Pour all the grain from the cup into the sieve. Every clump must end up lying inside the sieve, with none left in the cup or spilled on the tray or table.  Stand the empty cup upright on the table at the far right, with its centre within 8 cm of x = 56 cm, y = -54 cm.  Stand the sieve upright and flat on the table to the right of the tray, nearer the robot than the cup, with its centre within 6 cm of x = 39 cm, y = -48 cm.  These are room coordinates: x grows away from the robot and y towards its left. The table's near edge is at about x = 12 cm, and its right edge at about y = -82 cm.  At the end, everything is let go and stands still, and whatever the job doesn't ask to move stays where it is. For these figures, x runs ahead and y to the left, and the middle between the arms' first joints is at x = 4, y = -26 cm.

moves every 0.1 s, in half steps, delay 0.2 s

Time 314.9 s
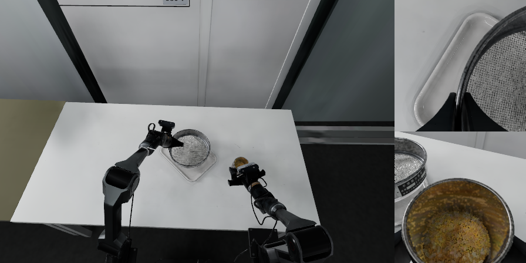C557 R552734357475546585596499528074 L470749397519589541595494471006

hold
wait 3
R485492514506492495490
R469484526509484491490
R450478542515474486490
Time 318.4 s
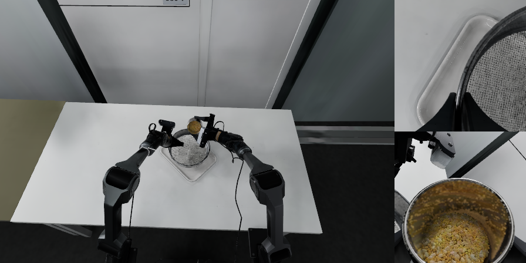C557 R500719405421520558528427563074 L469748398516589543596496471006

R500500500578484445490
R500500502584482442490
R500500502580484445490
R502500502575486447490
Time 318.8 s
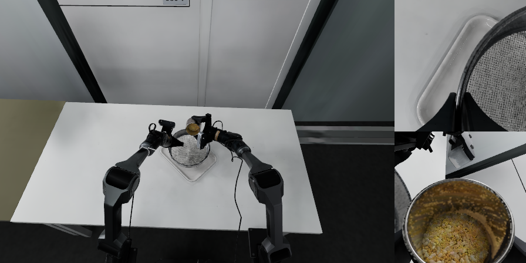C557 R499718406420519557502406533074 L469748398516589543596496471006

R502500502567488452490
R502500504560490457490
R504500504554490462490
R504500504552492462490
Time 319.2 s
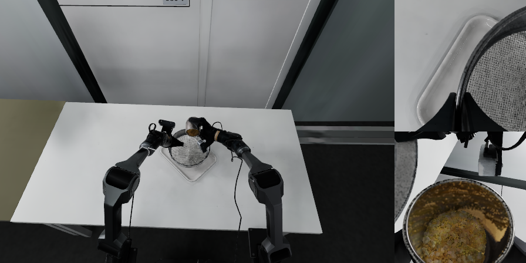C557 R498717405419518556474404494074 L469748398516589543596496471006

R505500506550492464490
R505498506550492464490
R505498506549494466490
R505498506549494466490
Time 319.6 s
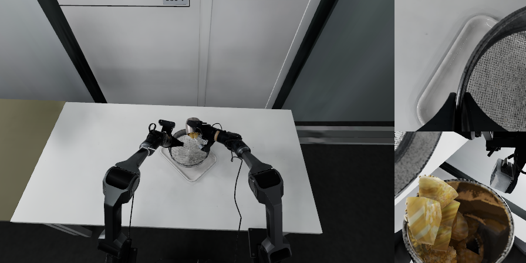C557 R498717405419518555458416465074 L469748398516589543596496471006

R505494506547496471490
R507490505548496477490
R507486505546498481490
R506486501546498483490
